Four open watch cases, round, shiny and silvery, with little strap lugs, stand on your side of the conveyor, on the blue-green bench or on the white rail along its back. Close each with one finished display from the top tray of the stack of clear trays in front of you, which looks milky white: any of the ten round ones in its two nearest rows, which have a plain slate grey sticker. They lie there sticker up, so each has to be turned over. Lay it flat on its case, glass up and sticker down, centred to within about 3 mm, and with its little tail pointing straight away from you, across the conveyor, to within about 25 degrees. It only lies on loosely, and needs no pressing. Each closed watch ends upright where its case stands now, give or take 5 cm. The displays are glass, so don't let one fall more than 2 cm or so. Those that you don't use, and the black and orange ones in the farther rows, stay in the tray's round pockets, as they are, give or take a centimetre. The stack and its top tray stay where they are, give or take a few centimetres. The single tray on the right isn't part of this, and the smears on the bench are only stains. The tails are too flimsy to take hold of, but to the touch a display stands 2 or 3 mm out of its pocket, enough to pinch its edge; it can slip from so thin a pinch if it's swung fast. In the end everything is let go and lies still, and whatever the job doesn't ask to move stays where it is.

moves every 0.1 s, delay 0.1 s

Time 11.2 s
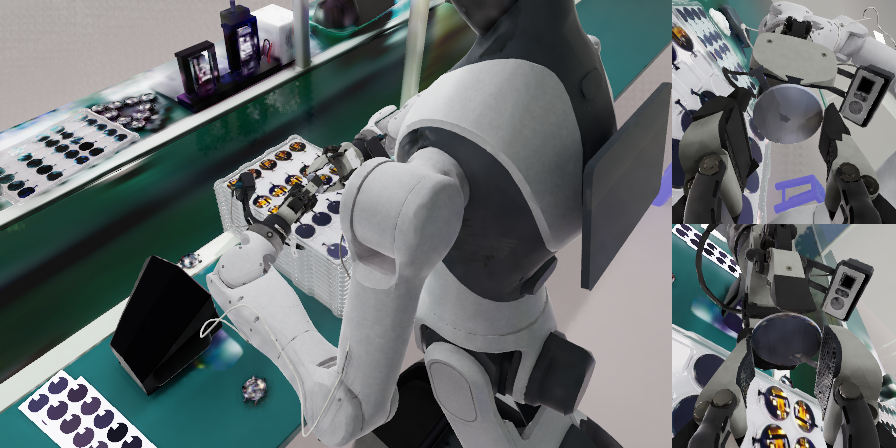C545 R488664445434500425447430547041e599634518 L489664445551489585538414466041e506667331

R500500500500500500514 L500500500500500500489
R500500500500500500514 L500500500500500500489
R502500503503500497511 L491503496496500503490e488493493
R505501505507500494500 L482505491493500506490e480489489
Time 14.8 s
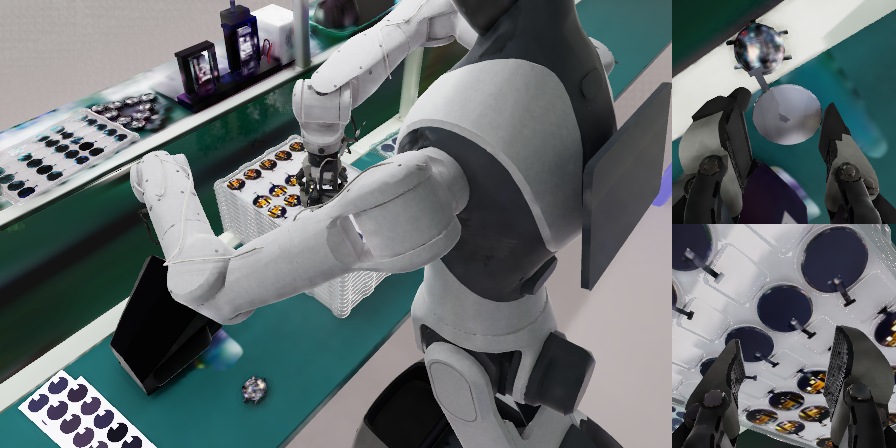C545 R491682448498600497400498499054e549597500 L416711442496597522595497532041e458639361

R501504501 L496504501499500501490
R501504501502499498500e496494494 L495504500498500502490
R501504501503499498500e495493493 L496504501e497494504
R500502502 L498503501e496493502
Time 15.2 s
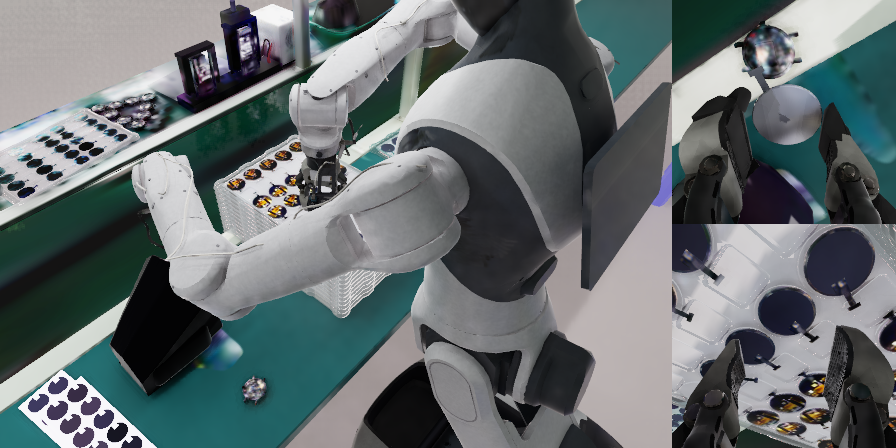C545 R491684448500600499400500499054e547597498 L415713443495598520595499532041e458638363

L497500499
hold
hold
hold
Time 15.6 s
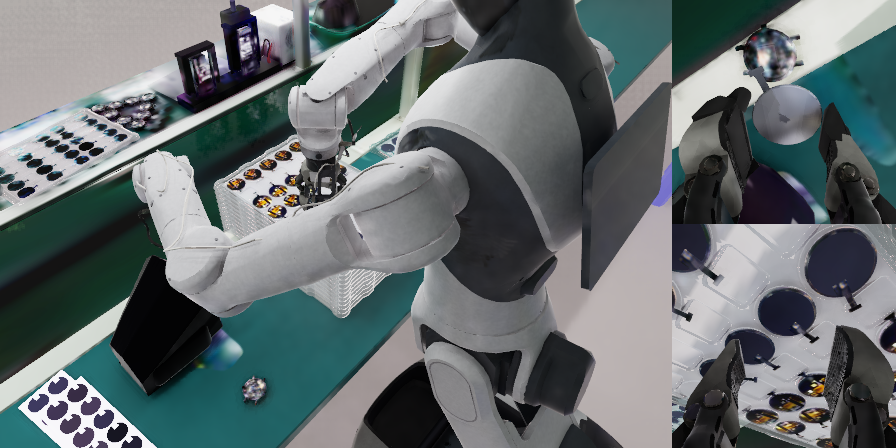C545 R491684448500600500400500498054e547596497 L415713443494598520595499532041e457637364

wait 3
R500507500 L496512503
R500512500500501500500 L493521506
R501512498 L495519505
R501510498 L495514505
R500509498 L495513504
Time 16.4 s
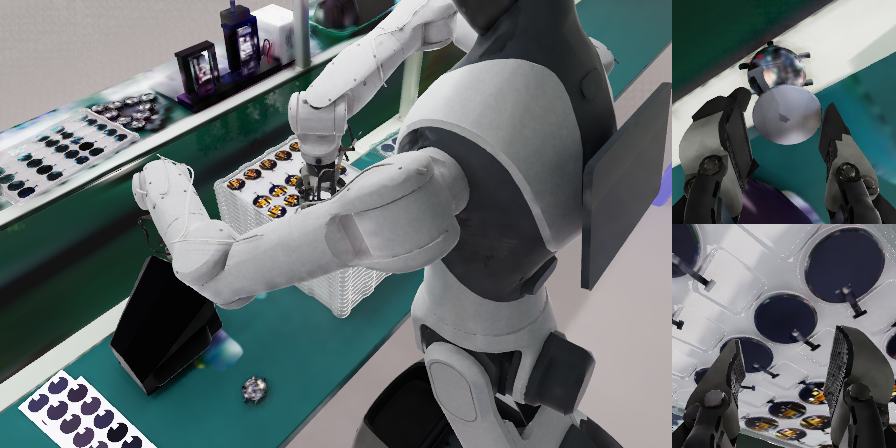C545 R491688448500600501400500499054e546598497 L412720445494598520595499532041e459638369

R501508499 L496512503
R501506499 L497509503
R500505499 L498507503
R500504499499501500500 L499506502
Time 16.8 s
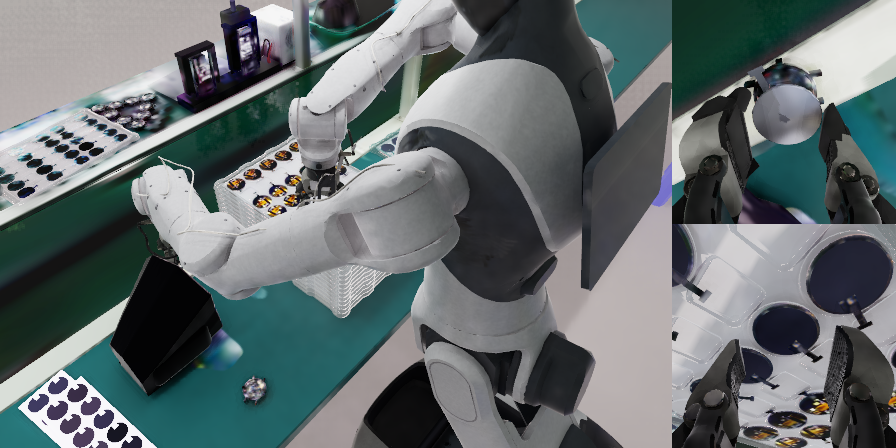C545 R491690448500600501400500499054e546600497 L410724446494598520595499532041e459639373

R501504498 L499506502
R501504499 L498506502
R501504499 L499504502
R500503499 L500504501
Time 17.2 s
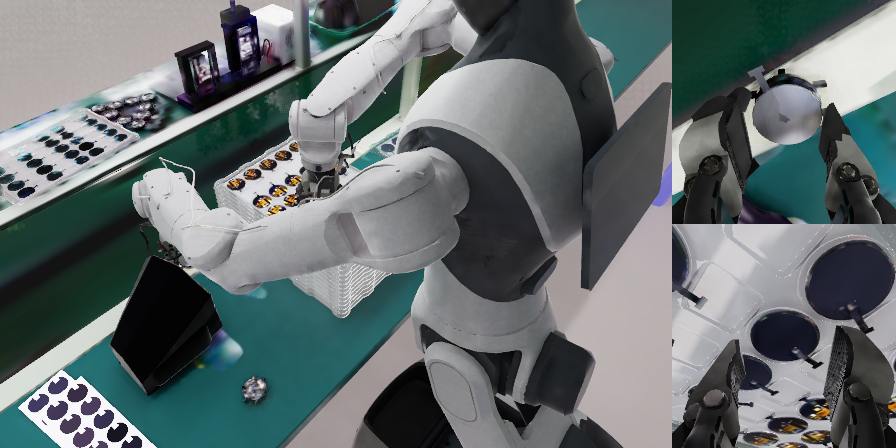C545 R491692448500600500400500500054e546601497 L410726446494598520595499532041e460639375

R500503499 L500504502
R501502499 L500503501
R501502499
hold
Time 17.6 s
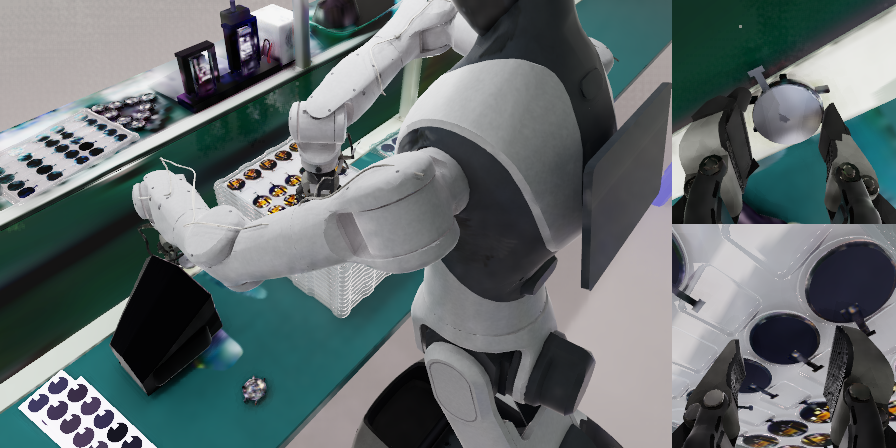C545 R491692448500600500400500500054e546601497 L409727446494598520595499532041e461639377

hold
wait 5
R500500500500501500489 L501500501499500501519
R500500500500501500489 L501500500499500501519
R500500500500500500488 L503490500503501497514
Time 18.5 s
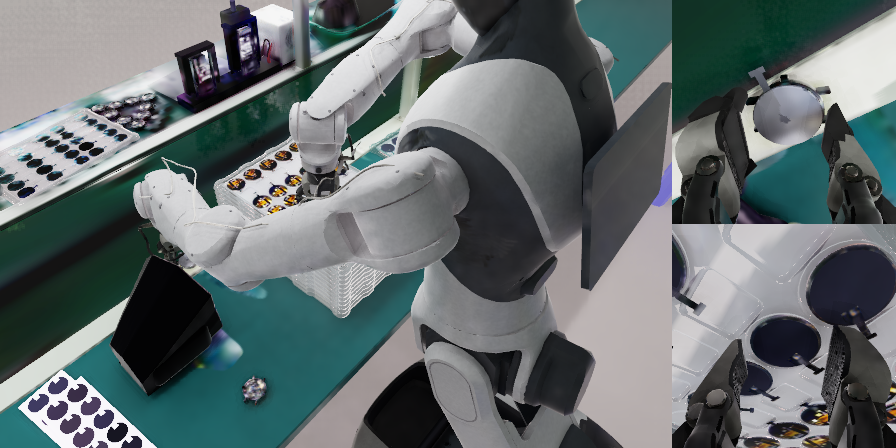C545 R491693448500600500400500500049e546602497 L410727447493598520595500532051e460639376

R499500500500500500492 L505480499505501495500
R499500501500500500485 L507471498506501495500
R499500501500500500487 L514468498507502494500
R499500501501501501489 L512473497506501495500
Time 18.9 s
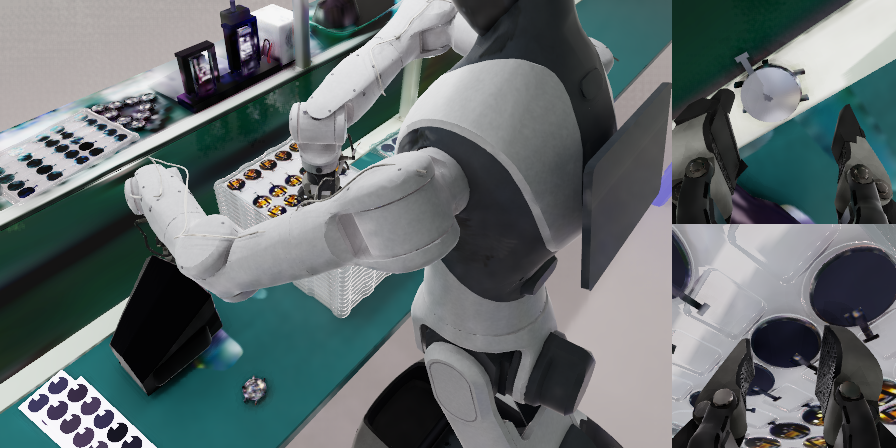C545 R491693448501600500400501500042e546601497 L414717447502596528595489529059e458638368

R499497501501501501489 L515475496506501496500
R499494500500500500489 L521473496506501495500
R499493500 L520473494505501495500
R498488500496500504490 L521474494506502495500
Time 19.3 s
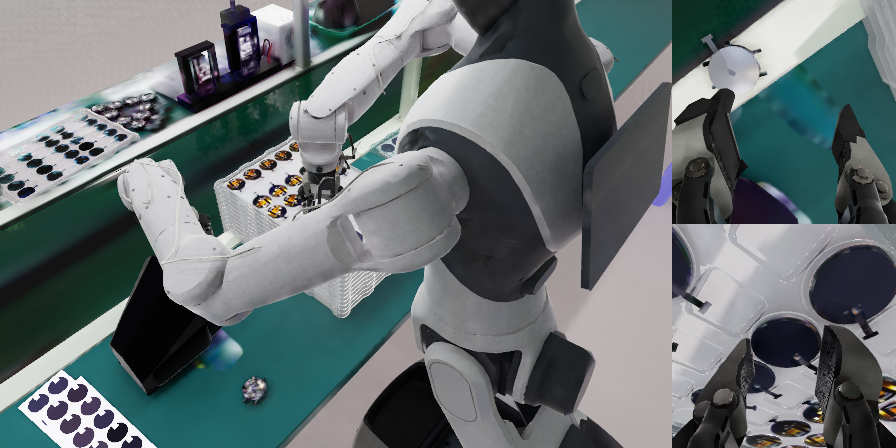C545 R491692448500600500400500500042e546601498 L420708445509593535595481526059e457637358

R498484500493499509490 L524475493507502494500
R499486501493500508490 L519481493505501495500
R501486500492500508490 L520481493505501495500
R499483499490499510490 L525478494507502493500
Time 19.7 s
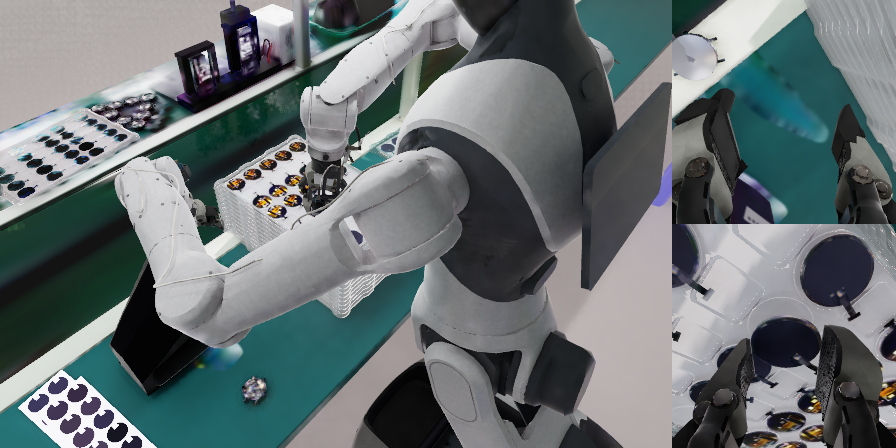C545 R490686447488599490401488500042e553601505 L431697443518588544593470521059e458636348

R501488500493499506490 L516485495505501496500
R501489501493500507490 L516487495505501496500
R500487498490499511490 L524482494508502493500
R501486500488499512490 L525481493509502492500
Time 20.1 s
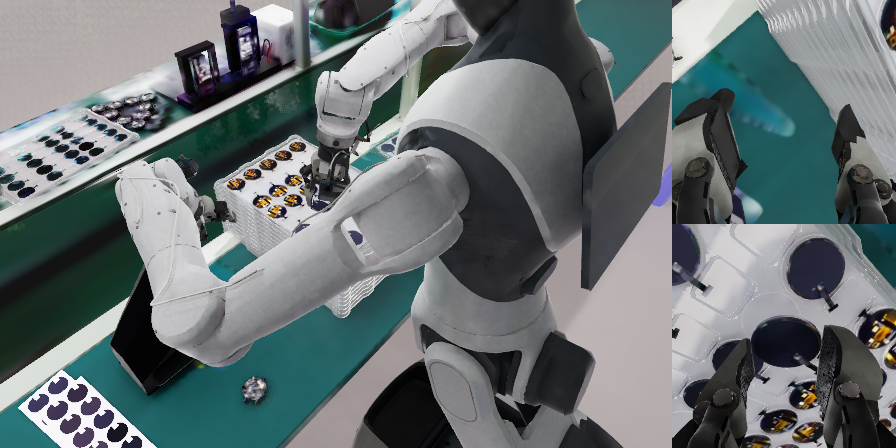C545 R490681447476594477403475500042e563603512 L439690442527581553591460515059e459634340

R501486500488500511490 L524483493508501492500
R501487500488500511490 L523484493508502492500
R501487500489499511490 L523485493508502493500
R502488501489500511490 L522486494508502493500
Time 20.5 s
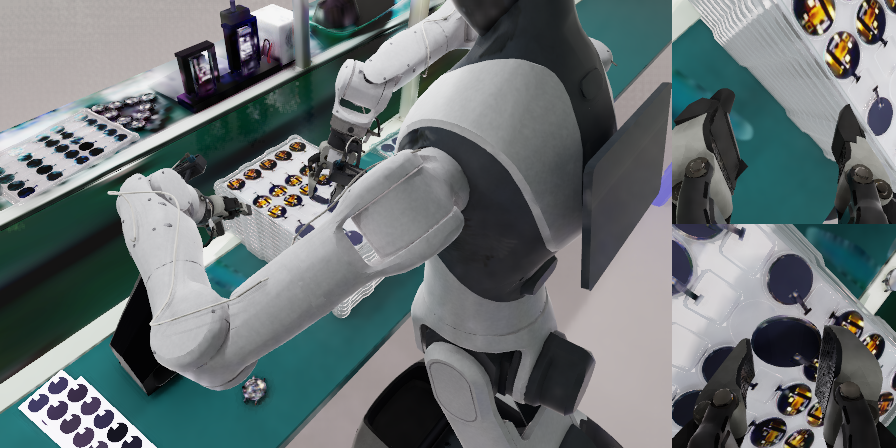C545 R490675446462584461409460503042e576609518 L449683440537570562586449507059e462633331

R501488500488500512490 L524486494508502492500
R502490500488500511490 L523486494508502492500
R501491501489500511490 L524487493508502492500
R501491500489499511490 L524487494508502492500
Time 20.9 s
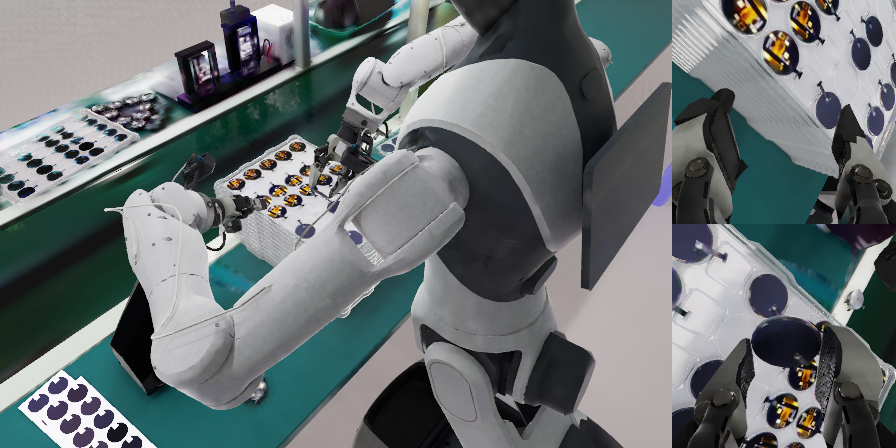C545 R490670446449568447417445510042e587615521 L459676438547556569579439496059e464631325

R502492500488499511490 L524488494507502492500
R501493501488500511490 L524488495507502492500
R501494501489500511490 L525488495508502492500
R501494500489499511490 L525488495508502492500
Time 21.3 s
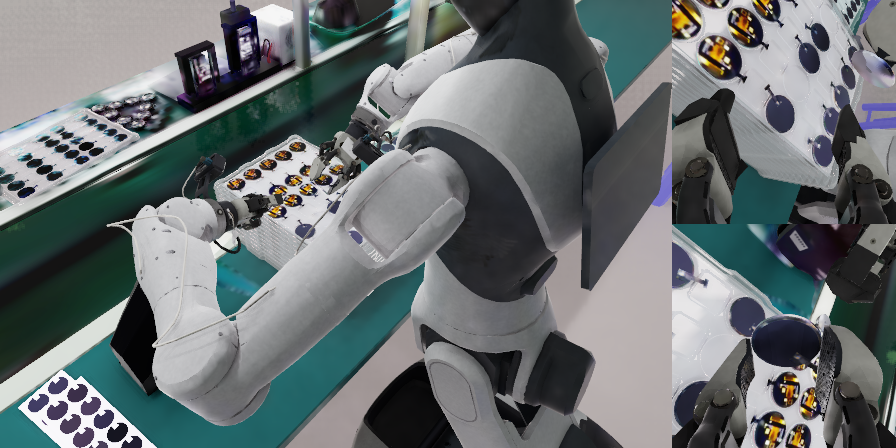C545 R490666445440548436428434519042e596620522 L469670436555540573571431485059e467629320

R501496501489499510490e516518496 L525489496508502492500
R501498502489500510490e514519496 L526489497508502492500
R501496501488500511490 L526490498508502492500
R501498501489500510490 L526491502508502492500e509514498
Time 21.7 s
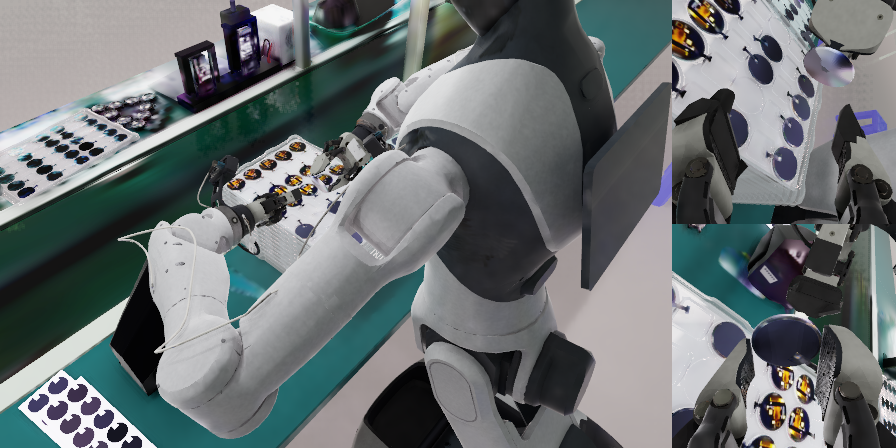C545 R491663444435525428439426529042e601626521 L479665435561524576562426473059e469630318

R500500501489500510490 L525493506507503492500e510520502
R501502501494500505490 L516496504504502495500
R501503500496500502490 L511498507504501497500
R500499499496499504490 L511499511505501496500
